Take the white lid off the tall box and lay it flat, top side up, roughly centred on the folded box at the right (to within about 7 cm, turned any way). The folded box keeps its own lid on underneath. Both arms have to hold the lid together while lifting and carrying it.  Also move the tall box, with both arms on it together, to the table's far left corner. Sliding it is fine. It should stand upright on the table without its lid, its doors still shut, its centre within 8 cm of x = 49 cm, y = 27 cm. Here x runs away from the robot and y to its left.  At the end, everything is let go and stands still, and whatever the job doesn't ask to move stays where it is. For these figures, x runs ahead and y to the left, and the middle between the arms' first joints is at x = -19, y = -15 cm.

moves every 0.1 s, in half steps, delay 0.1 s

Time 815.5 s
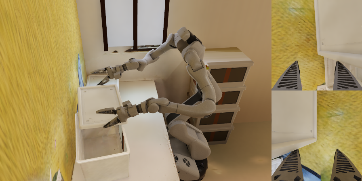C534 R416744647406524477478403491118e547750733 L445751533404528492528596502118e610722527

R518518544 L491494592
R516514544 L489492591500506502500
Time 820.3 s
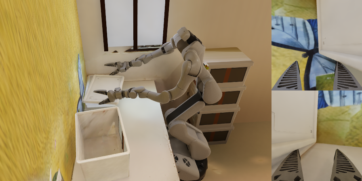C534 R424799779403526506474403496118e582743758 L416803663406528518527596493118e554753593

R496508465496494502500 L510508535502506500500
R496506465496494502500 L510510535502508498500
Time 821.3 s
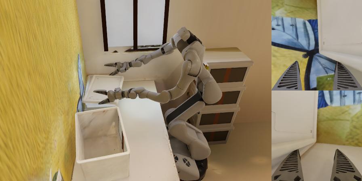C534 R423800779403524506475403496118e581744757 L416803663405526519525596493118e553753594

R500506464496494500500 L513510531502506496500
R500506464496494500500 L513510531502506496500
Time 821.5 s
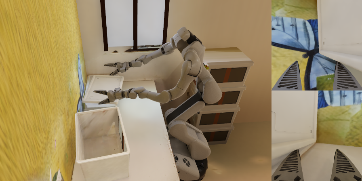C534 R423800779403524506475403496118e581744757 L416803663405526519525596493118e553753594

R500506464496494500500 L513510530502506496500
R500506464496494500500 L513510531502506496500
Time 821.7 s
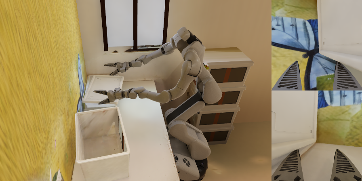C534 R423800779403524506475403496118e581744757 L416803663405526518526596493118e553753594

R500506464496494500500 L513510531502506496500
R500506464496494500500 L513510530502506496500
R502506482496494500500 L511510513502506496500
R504506500496494500500 L509510495502506496500
R503502506496498500500 L507506487502506498500
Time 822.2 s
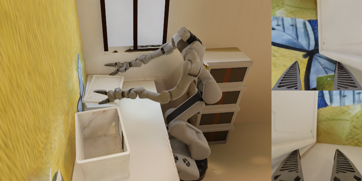C534 R423800780403524505476403497118e580744757 L416803663406527520526596494118e554753593

R503494510498506500500 L506500479
R511478513500512500500 L511482471
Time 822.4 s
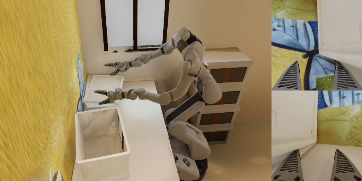C534 R424800780403525504475403498118e580744757 L417803662406527522526596494118e555754590

R521464512500514500500 L519466472
R546460499500508498500 L539450470
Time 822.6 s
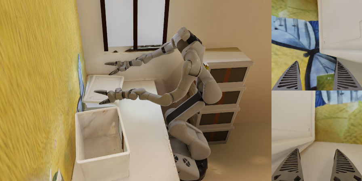C534 R424796782403524508476403499118e584743759 L418801660406527523526596494118e557755586

R566462487 L557446470
R568482481 L559462476
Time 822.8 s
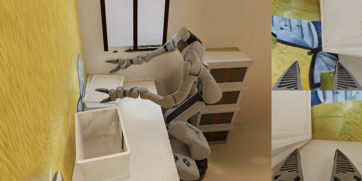C534 R428789782403523511477403499118e590739761 L422794658406527523526596494118e560756582

R560502482 L550482483
R547504489 L541492490
